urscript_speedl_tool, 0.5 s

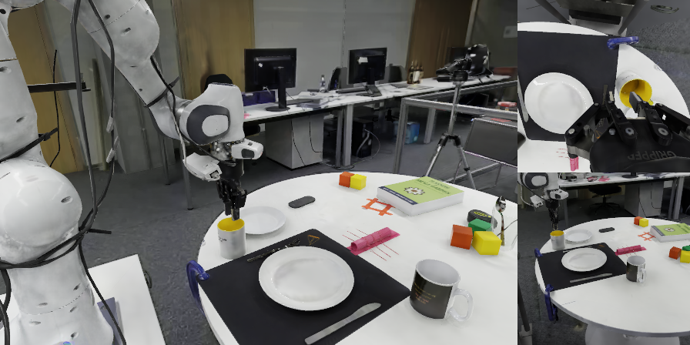R -88 422 774, -1 100 -1, -57 0 82, 34. Camera 577, -1 37 93, 100 4 0

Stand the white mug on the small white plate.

speedl(in_tool([-0.011, 0.006, 0.021, 0.00, 0.00, 0.01]), a=5)
rq_move(155)
